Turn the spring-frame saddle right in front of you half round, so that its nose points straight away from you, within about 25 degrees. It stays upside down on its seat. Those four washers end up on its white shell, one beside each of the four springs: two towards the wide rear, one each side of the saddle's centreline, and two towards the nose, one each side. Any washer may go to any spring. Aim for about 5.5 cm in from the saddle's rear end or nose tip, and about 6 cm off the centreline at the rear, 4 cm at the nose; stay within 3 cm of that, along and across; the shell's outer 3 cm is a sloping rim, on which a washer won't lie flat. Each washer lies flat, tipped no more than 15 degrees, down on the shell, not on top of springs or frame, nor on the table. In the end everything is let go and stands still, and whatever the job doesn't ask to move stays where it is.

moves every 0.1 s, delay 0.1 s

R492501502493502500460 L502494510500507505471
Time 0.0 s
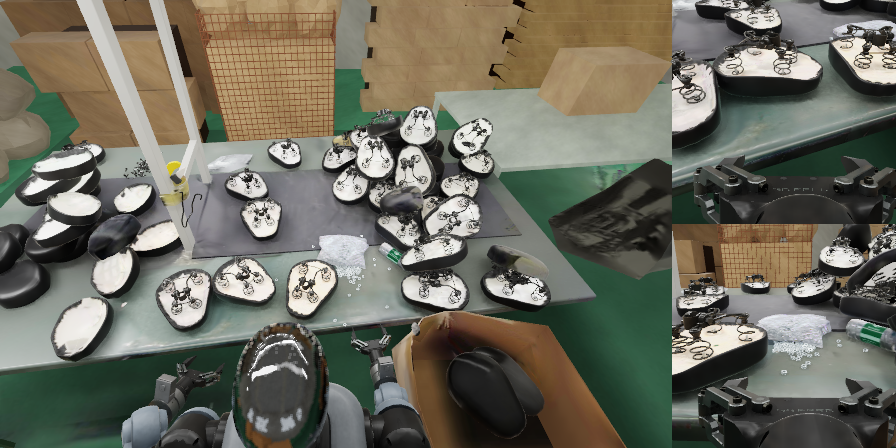C545 R536775387483528594598498518103e555752226 L398776354518557580598500479104e419741209

R484503505485504499460 L505488519500514509471
R478494508484505500460e499524534 L506484525500517511478e434494518
R478492509485505500460e555517559 L505485524500516511494e434490521
R477494508485504499461 L505485523500516511500
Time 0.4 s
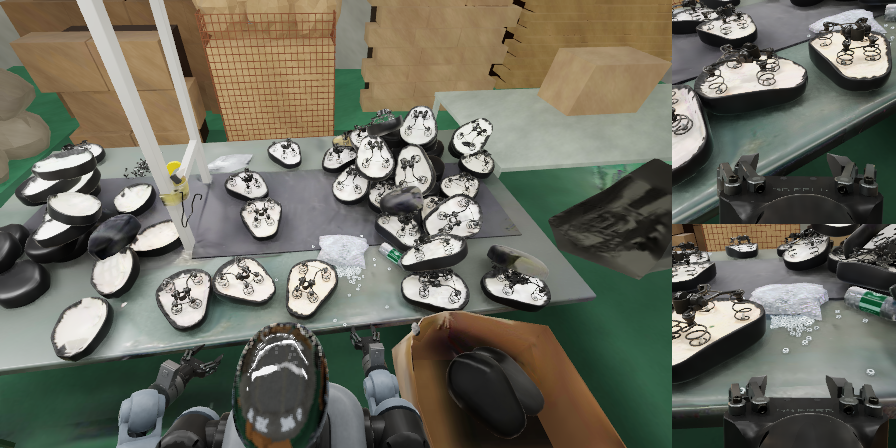C545 R531778389490548587599502511059e557757236 L400771361525559577591512461076e401740215

R477499507483503497472e604491621 L506485523500517510500
R477505506479503496487e573489631 L504485524500517511500
R479508506477504494500e537492628 L503486525500516511500
R481513508476504494500e506496615 L504486524500516511500e447472538
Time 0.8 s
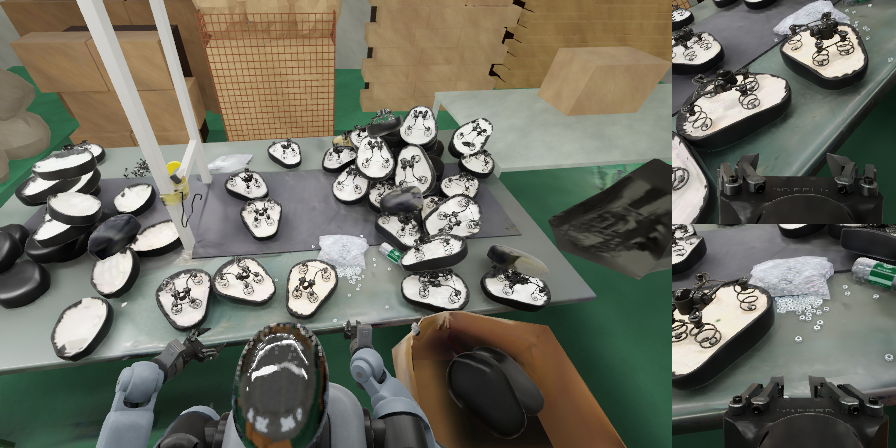C545 R522778392493564576600506505026e584757270 L403764370533564570576525441076e379734227

R480513511478504494500e492494599 L504485524500516511500e450466539
R481514517481505496500e528428634 L504486524500516511500
R485517520484505496500e528404626 L504486524500516511500
R498521521486506494500e507430585 L503487522500515510500
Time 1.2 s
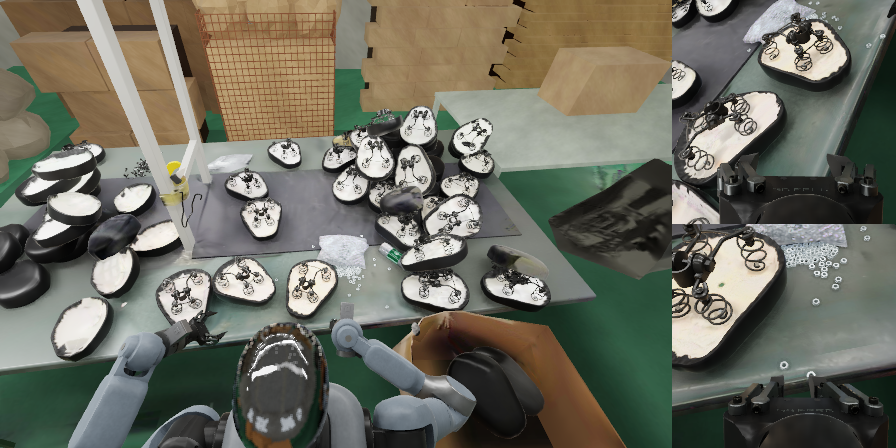C545 R511785394497584554600505499026e590747312 L406758380538569561555536425076e360722244

R500518521490505495500e489467547 L502488519500513509500
R496517514492504498500 L501491515500510507500
R497511506495502499500 L500495508500505504500
R497509505496501499500e495487515 L500497506499504503500e492480512
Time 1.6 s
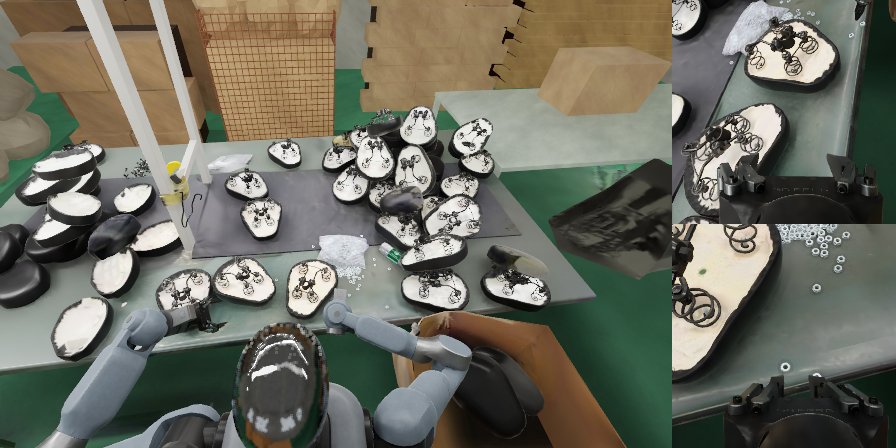C545 R510792400503591541600500492026e589731333 L408754386540573555538542418076e351710257

R496509504496501499500e496482518 L501496507499505503500e491476514
R497507507497502499500 L499496508500505503500
R497507505497501500500 L500499505500504502500
R498507503497501500500e497485512 L500498505500503502500
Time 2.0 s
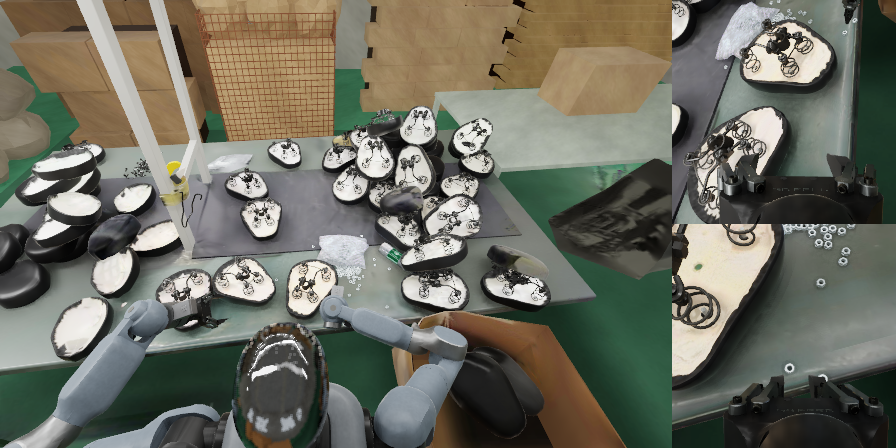C545 R508795401504593536600499491026e587726339 L409753389540575552530543415076e348702262

R498505503497501500500e498480515 L500497505500503502500
R500503506498501499500 L500497505500502502500
R499505505498501499500 L500497505500502502500
R498505502e496486511 L501497504500503502500
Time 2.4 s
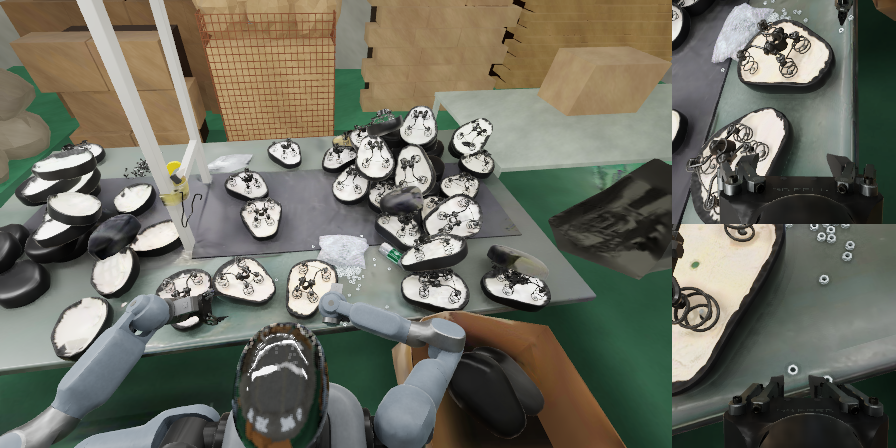C545 R507797402504594533599499490026e586722343 L409752390540576551526544414076e347698265

R499503501e499485509 L500498503
R502500503
R502501501
hold
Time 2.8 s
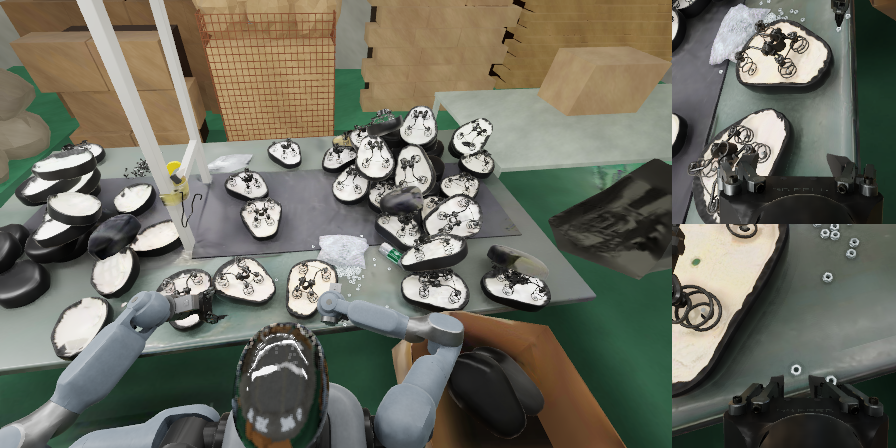C545 R507798403504595532599499490026e585719345 L409751391540577550523544413076e346695267

hold
R501506503
R501510504
R501512504e497492506
R500510502e497488508
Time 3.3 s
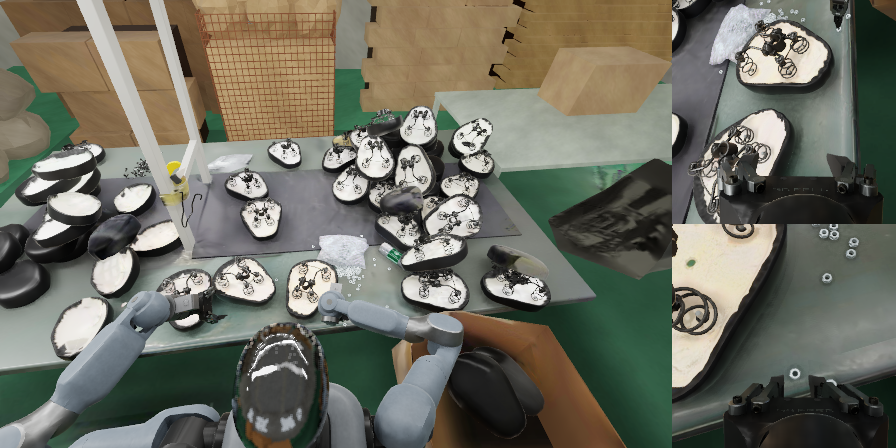C545 R507801404504595532599499489026e585719345 L409751391540577550523544413076e346695267

R501506504
R500506503
R500507502
R500506501e497490506
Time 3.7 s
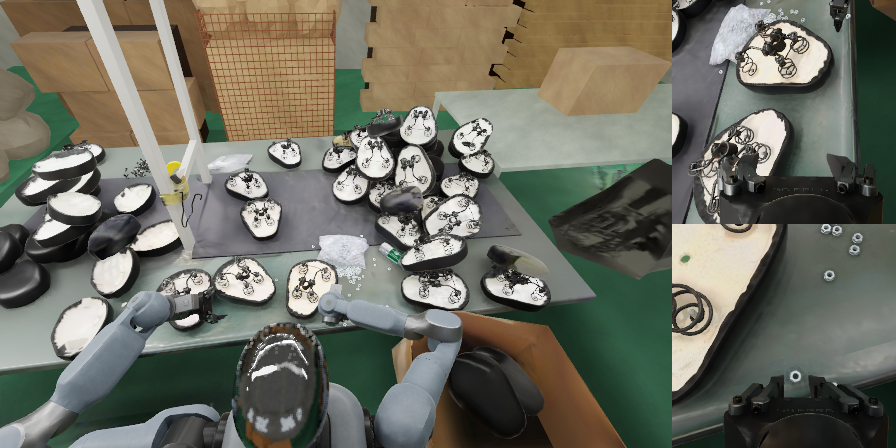C545 R507803405505595532599499489026e584716347 L409751391540577550523544413076e346695267

R500505500e497487507
R500502503
R500502501
hold
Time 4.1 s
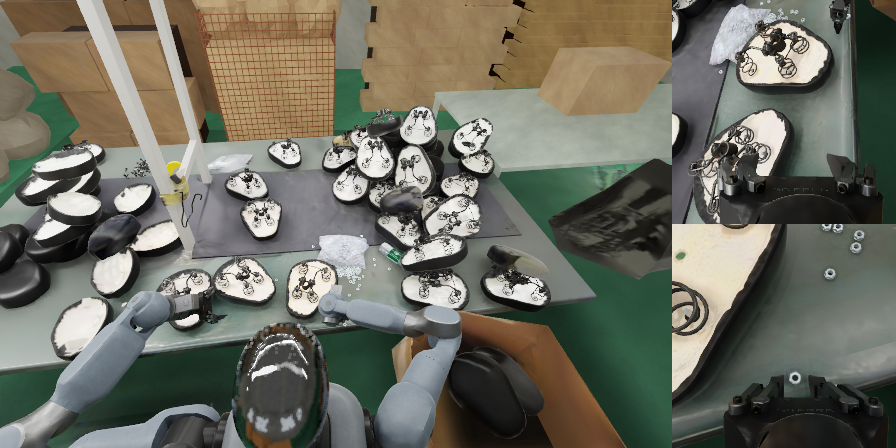C545 R508805405505595532599499490026e584713348 L409751391540577550523544413076e346695267

hold
hold
R499501500499500500474
R499501500499500500475
R500500500499500500483
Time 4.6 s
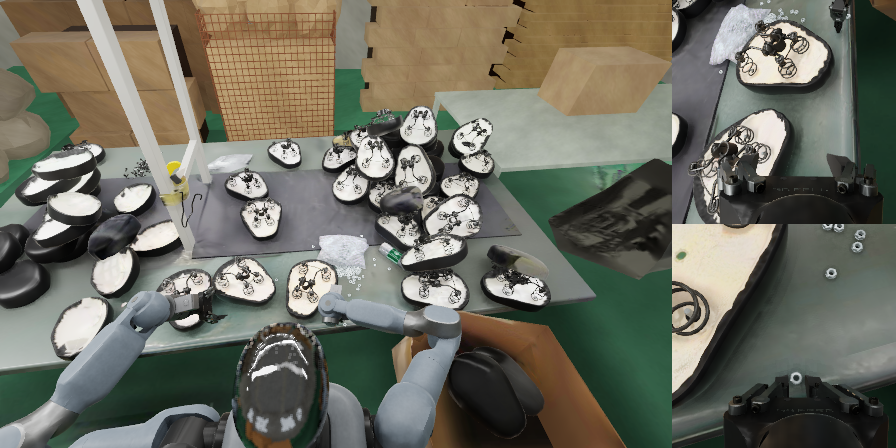C545 R507805405505595531599499489015e584713348 L409751391540577550523544413076e346695267

R500500500500500500490
R500500500500500500490
R500500500500500500490
R500482499
R500464498
R491455501501501501490
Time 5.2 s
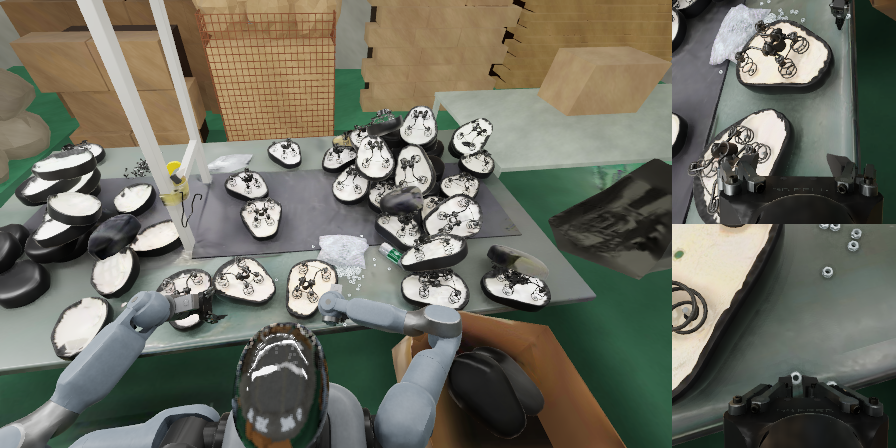C545 R508802405505595530599498489011e584712349 L409751391540577550523544413076e346695267

R486460501502501501490
R476474502503503502490e484479515
R469484503503504502490e476481519
R467491504503504501490
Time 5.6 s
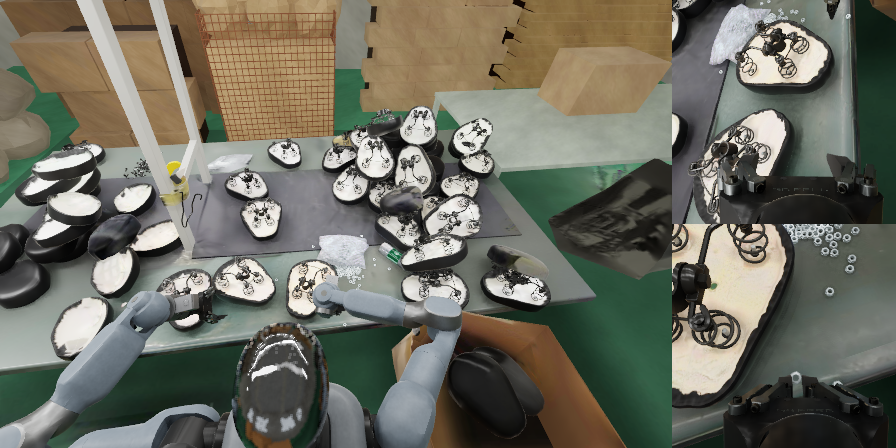C545 R501789405505594533599500485011e581706353 L409751391540577550523544413076e346695267

R469494505503506501490
R469494505503506502490
R468493505503506502490e469487515
R468494505502506502490e467483515
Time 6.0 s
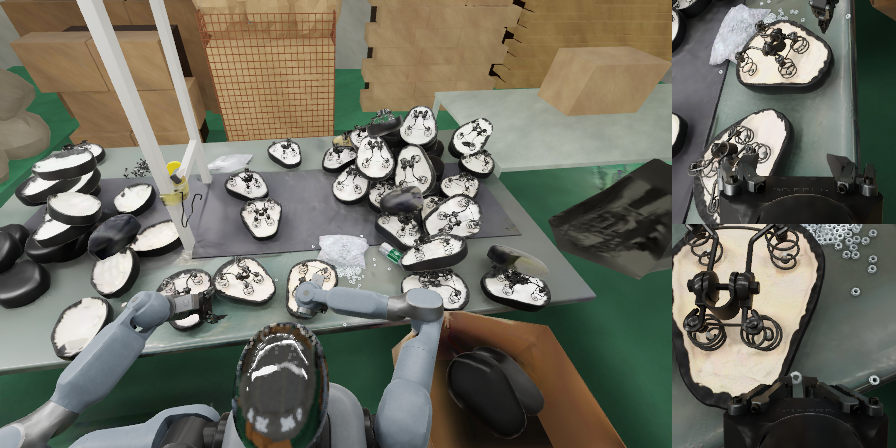C545 R488786406505593536597503477011e569704359 L409751391540577550523544413076e346695267

R468492507503505501490
R470495509503505501490
R470497510503505501490
R482498508502504501490e479491506
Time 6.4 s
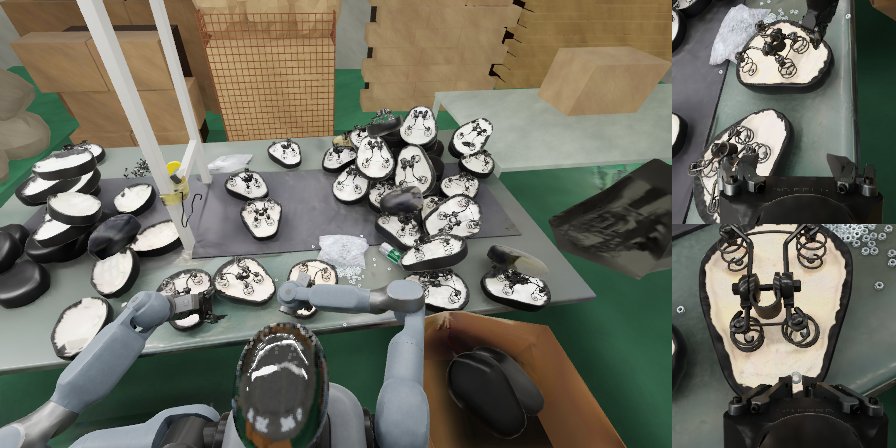C545 R475784409506592539595506471011e557700364 L409751391540577550523544413076e346695267

R485499508501503501490e481490505
R485499512502503500490
R481499510502503501490
R490500506
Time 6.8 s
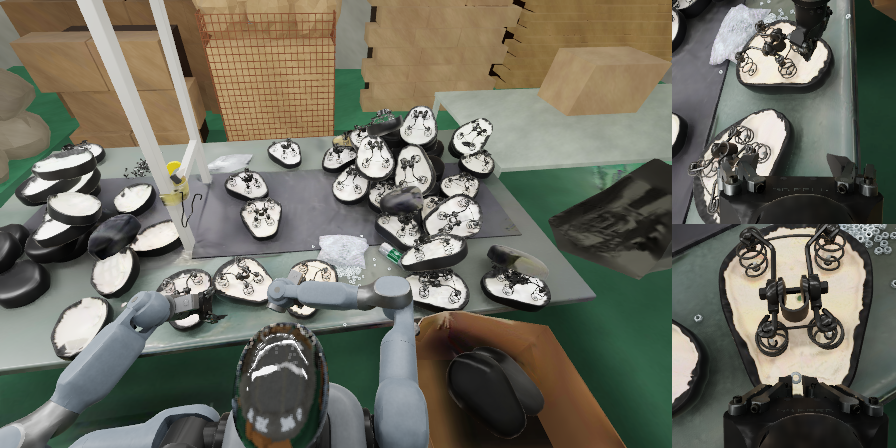C545 R468784412507591540594508467011e548699365 L409751391540577550523544413076e346695267

R493501507
R492502507
R491502506501501500490
R493502505
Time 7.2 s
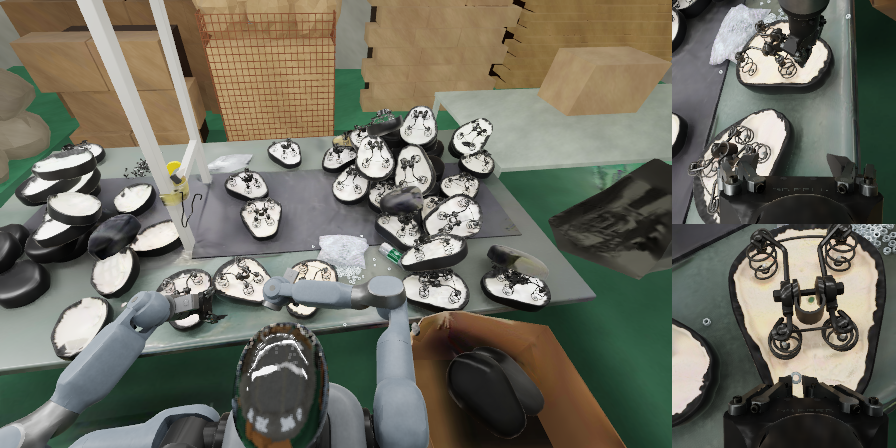C545 R465784414507591541593508465011e544699366 L409751391540577550523544413076e346695267

R494501505
R495502506
R494502505
R495502504
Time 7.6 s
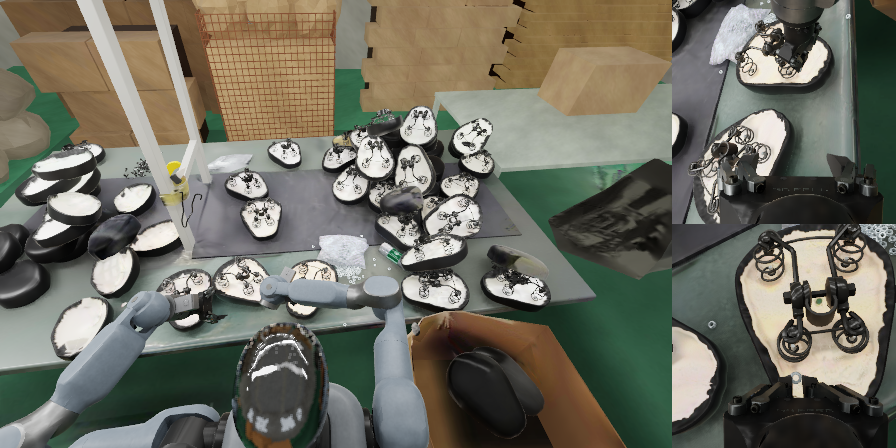C545 R463785416508591541593508465011e541700366 L409751391540577550523544413076e346695267

R497501502
hold
hold
hold
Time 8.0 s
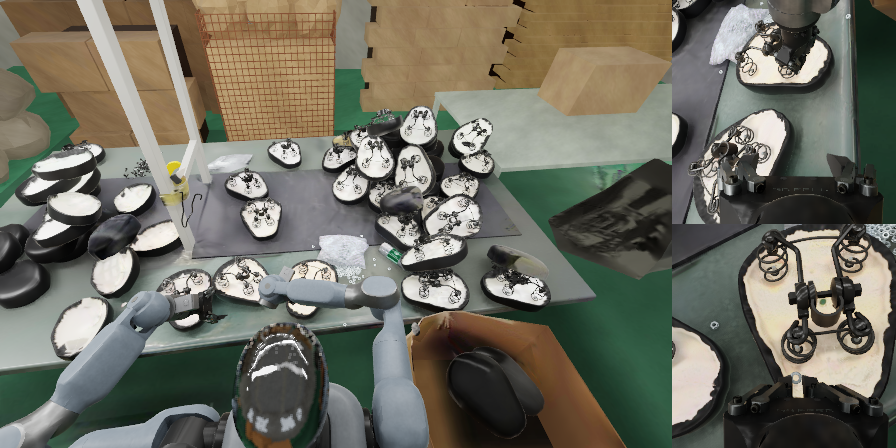C545 R462785417508591541593508465011e540700366 L409751391540577550523544413076e346695267

R500505503
R501509505
R502510506
R501507504
R501506503
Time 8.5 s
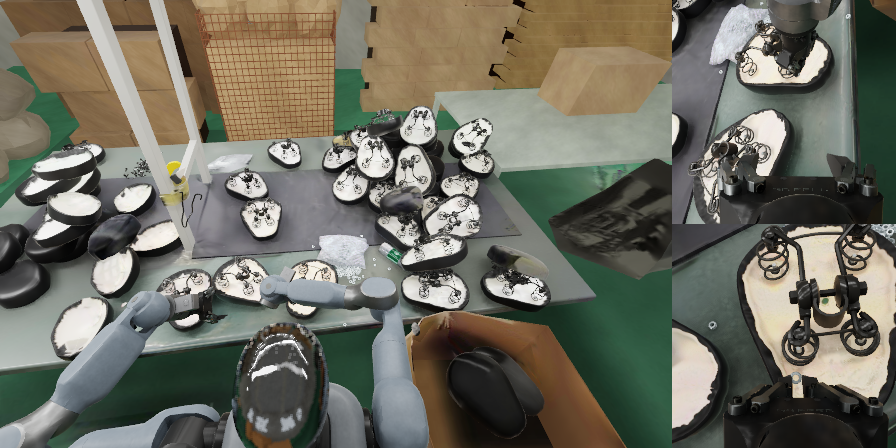C545 R462788418507591541593509465011e540701366 L409751391540577550523544413076e346695267

R501506503
R501507504
R501507504
R501505503
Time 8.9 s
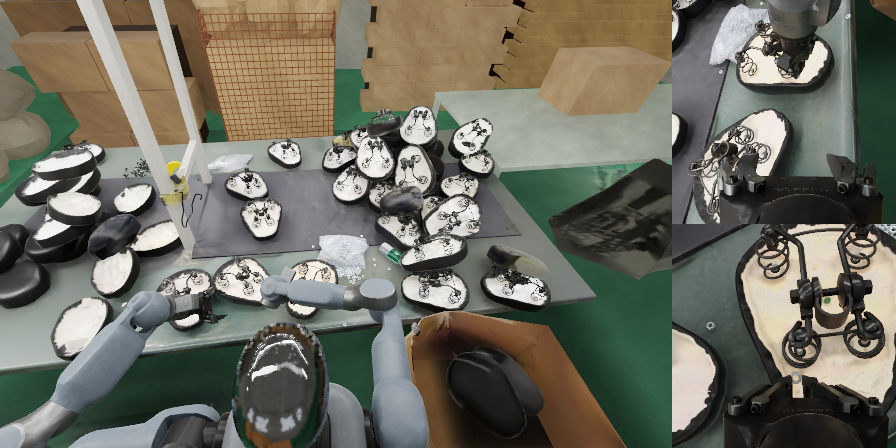C545 R462790420507591541593509465011e539703365 L409751391540577550523544413076e346695267

R501503502
hold
hold
hold
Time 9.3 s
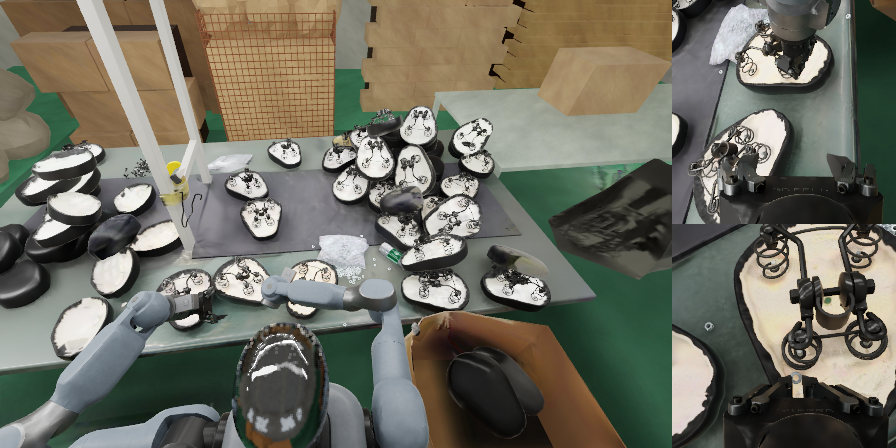C545 R462791420507591541593509465011e539703365 L409751391540577550523544413076e346695267

hold
R500500500500500500515
R500500500500500500515
R500500500500500500513
R500500500500500500505
hold
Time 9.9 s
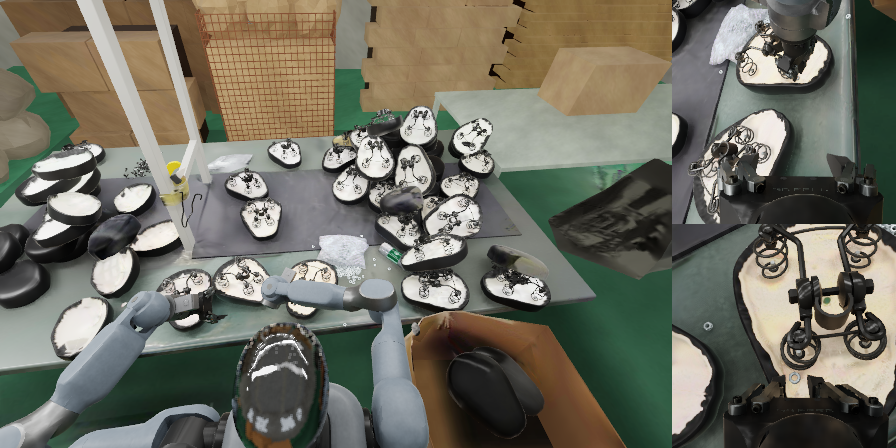C545 R462792420508591541593508465023e539703365 L409751391540577550523544413076e346695267

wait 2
R499492497
R499485494
R503479486
R509479480
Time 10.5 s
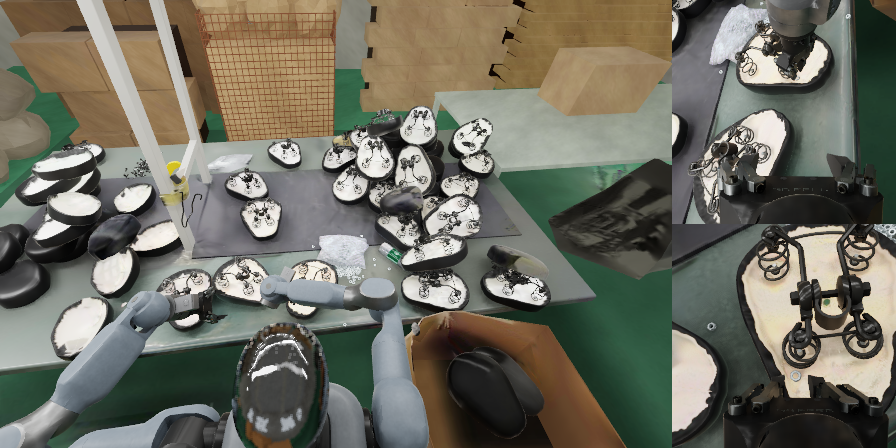C545 R462788419508591542593508465025e540702366 L409751391540577550523544413076e346695267

R519487479499497500500
R526495480499495500500
R534501483498494499500
R532502483498493498500
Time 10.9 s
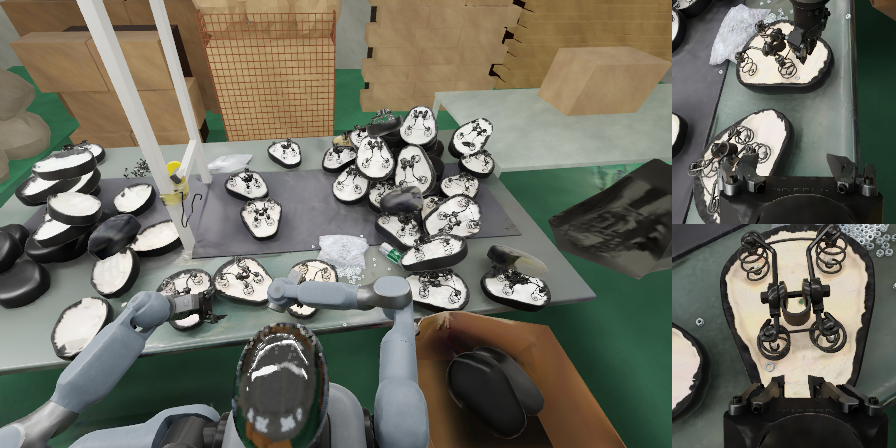C545 R470784412506591541594508468025e551698365 L409751391540577550523544413076e346695267

R533503487498492498500
R533505488498492498500
R536506491498492498500
R534507491497492498500
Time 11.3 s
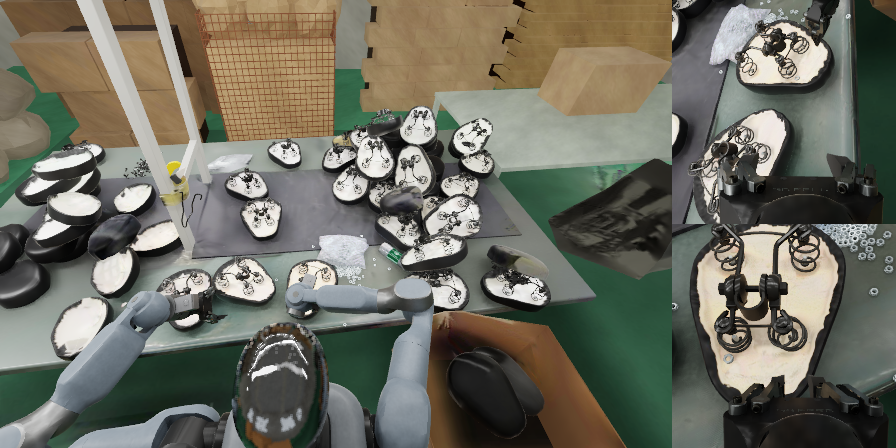C545 R483786407504592539597505478025e565697362 L409751391540577550523544413076e346695267

R535507491497492498500
R535507491498492498500
R536507491498492498500
R535507491497492498500
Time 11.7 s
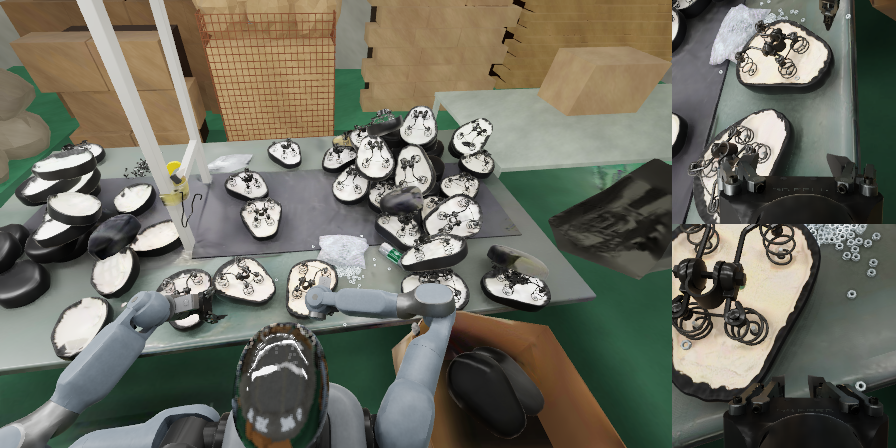C545 R497789405502593536599502490025e578695356 L409751391540577550523544413076e346695267

R535507492498492498500
R535507492498492498500
R533511491497493498500
R529513494498494498500
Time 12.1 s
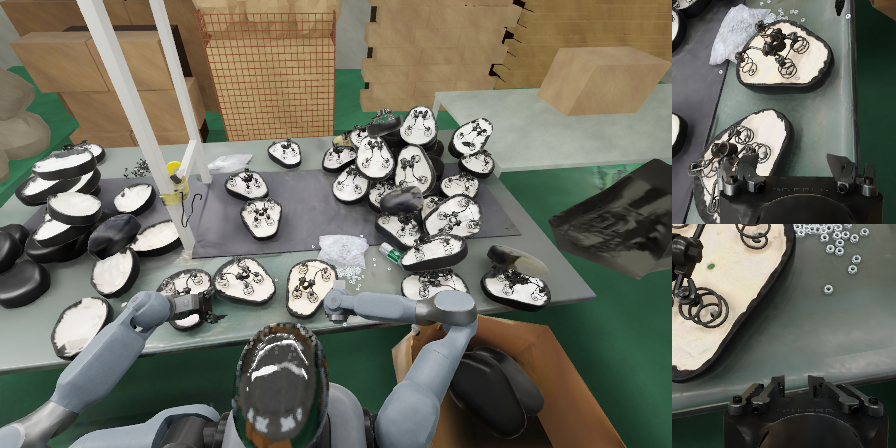C545 R510792402500594533600500501025e590693349 L409751391540577550523544413076e346695267

R519510495499496499500
R510513496
R504516498
R505518498
